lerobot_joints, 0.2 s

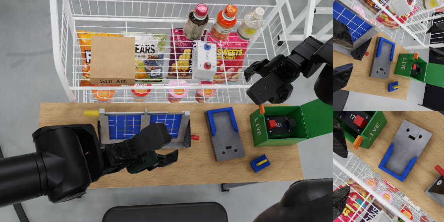R joints -73 -50 97 -106 14 21 70, 461 -195 85, 9 -1 -100, 78 62 6, 64. L joints 108 109 61 -133 54 15 4, 295 68 78, 27 -70 -67, -93 -36 1, 32. Camera 133 204 854, 31 -15 -94, -5 -99 14
{"right_j1.pos": -73.2, "right_j2.pos": -49.9, "right_j3.pos": 97.4, "right_j4.pos": -105.5, "right_j5.pos": 13.8, "right_j6.pos": 20.9, "right_j7.pos": 70.0, "right_grip.pos": 72, "left_j1.pos": 107.6, "left_j2.pos": 108.5, "left_j3.pos": 61.0, "left_j4.pos": -133.5, "left_j5.pos": 54.4, "left_j6.pos": 15.1, "left_j7.pos": 3.7, "left_grip.pos": 35}

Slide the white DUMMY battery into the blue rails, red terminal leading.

{"right_j1.pos": -75.2, "right_j2.pos": -46.1, "right_j3.pos": 98.2, "right_j4.pos": -101.5, "right_j5.pos": 15.6, "right_j6.pos": 14.4, "right_j7.pos": 70.9, "right_grip.pos": 71, "left_j1.pos": 107.6, "left_j2.pos": 108.5, "left_j3.pos": 61.0, "left_j4.pos": -133.5, "left_j5.pos": 54.4, "left_j6.pos": 15.1, "left_j7.pos": 3.7, "left_grip.pos": 36}
